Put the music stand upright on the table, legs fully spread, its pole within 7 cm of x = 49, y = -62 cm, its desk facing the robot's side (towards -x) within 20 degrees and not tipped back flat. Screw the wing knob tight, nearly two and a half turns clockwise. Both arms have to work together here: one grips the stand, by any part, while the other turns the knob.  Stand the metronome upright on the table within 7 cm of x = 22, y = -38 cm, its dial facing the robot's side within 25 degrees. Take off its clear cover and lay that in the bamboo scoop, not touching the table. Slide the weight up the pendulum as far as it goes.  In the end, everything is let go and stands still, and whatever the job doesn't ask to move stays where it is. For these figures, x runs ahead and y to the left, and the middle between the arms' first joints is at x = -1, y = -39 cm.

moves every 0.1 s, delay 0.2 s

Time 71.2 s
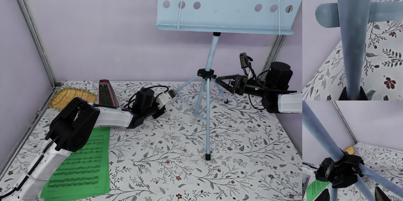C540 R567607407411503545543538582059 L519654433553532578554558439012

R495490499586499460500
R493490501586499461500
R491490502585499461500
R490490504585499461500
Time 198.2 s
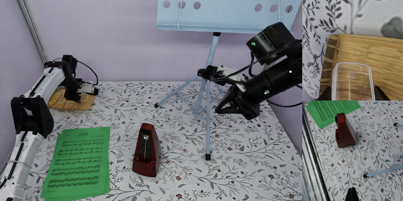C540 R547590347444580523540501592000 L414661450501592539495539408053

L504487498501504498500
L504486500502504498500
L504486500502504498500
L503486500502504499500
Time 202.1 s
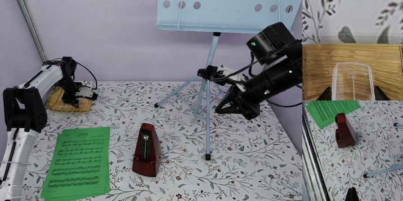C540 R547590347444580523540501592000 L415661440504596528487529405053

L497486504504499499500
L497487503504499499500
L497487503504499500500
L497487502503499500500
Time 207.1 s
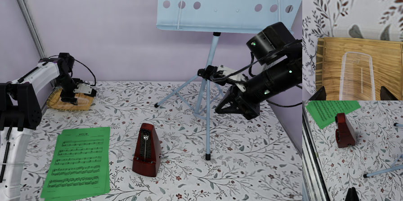C540 R547590347444580523540501592000 L415653440505593535487536408069

L500475459495499500500
L500471454496499500500
L501468453
L502478469
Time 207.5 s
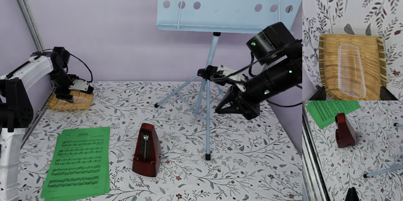C540 R547590347444580523540501592000 L415644431504594534487534407069

L502492482
L502508493496500500500
L501519494494499500500
L501519495494499500500
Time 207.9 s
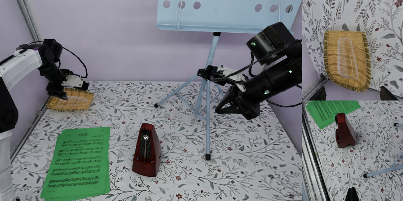C540 R547590347444580523540501592000 L415632423505593537487538408069

L501519495494499500500
L501516496495499500500
L501516496495500500500
L501516496495500500500
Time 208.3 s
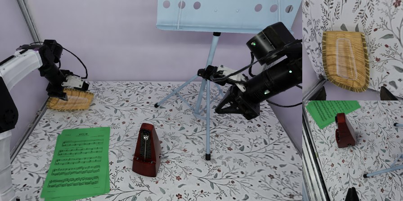C540 R547590347444580523540501592000 L415632423505593537487537408069

L501516496495500500500
L501516496495500500500
L501516496495500500500
L501515497495500500500
L501514498495500500500
L501513498496500500500
L501512499496500500500
L501510500
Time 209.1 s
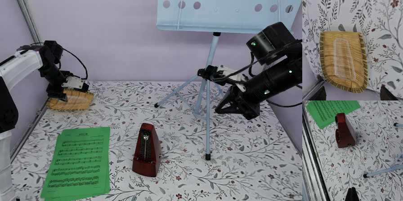C540 R547590347444580523540501592000 L415633422505593535487536408069

L501510500
L501510500
L501509501
L501509501
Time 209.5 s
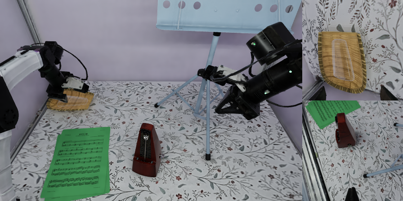C540 R547590347444580523540501592000 L415634421505594534487534407069

L501509501
L501509501
L501509501
L501509501
R500500500500500500540 L501509501
R500500500500500500540 L501509501
R500500500500500500540 L501509501
R500500500500500500532 L501509501
R500500500500500500527 L501509501
R500500500500500500513 L501508501
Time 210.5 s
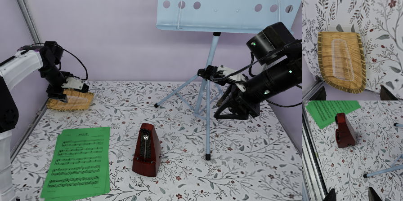C540 R547590347444580523540501592049 L415634421505594534487534407069

L500504501
L500499502
L500496502
L500495503
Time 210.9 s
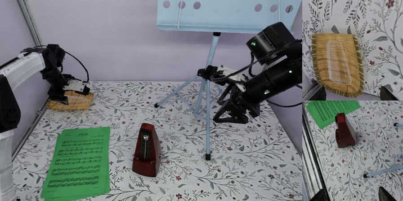C540 R547590347444580523540501592069 L415637421504595531486531406069

L500495503
L500495503
L500495503
L500495503
L500495503
L500495502
L500497501
L500498501
L500498501
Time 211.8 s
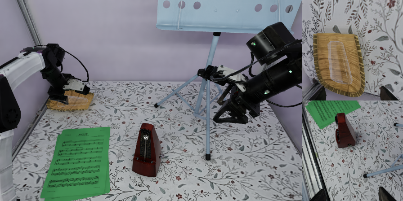C540 R547590347444580523540501592069 L415637421504595532487532406069

L500498501
L500498501
hold
L500498501
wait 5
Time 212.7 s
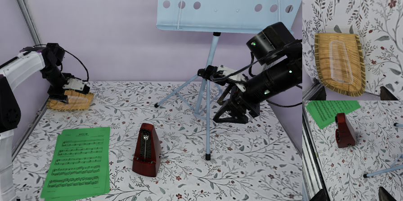C540 R547590347444580523540501592069 L415636422504595532487532406069

hold
hold
hold
hold
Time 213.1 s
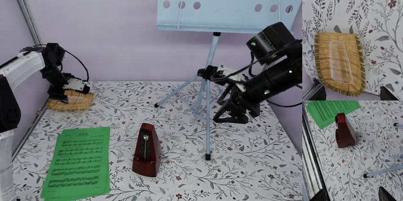C540 R547590347444580523540501592069 L415636422504595532487532406069

hold
hold
hold
hold
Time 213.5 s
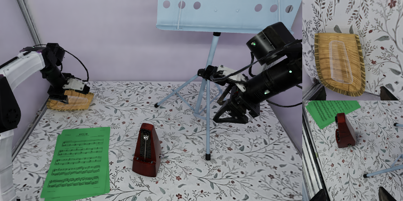C540 R547590347444580523540501592069 L415636422504595532487532406069

done
